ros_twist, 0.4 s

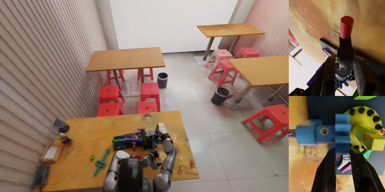R 353 -153 73, -3 19 -98, 100 9 -1, 16. L 237 -140 58, 53 -46 -72, -7 82 -57, 21. Camera -74 -67 1085, 67 -2 -74, -6 -100 -3

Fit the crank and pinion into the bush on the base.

right_twist: {linear: {x: 0.001, y: 0.000, z: 0.001}, angular: {x: 0.00, y: 0.00, z: 0.00}}
right_gripper: {position: 0.000}
left_twist: {linear: {x: 0.012, y: 0.001, z: 0.000}, angular: {x: 0.00, y: 0.00, z: 0.00}}
left_gripper: {position: 0.007}
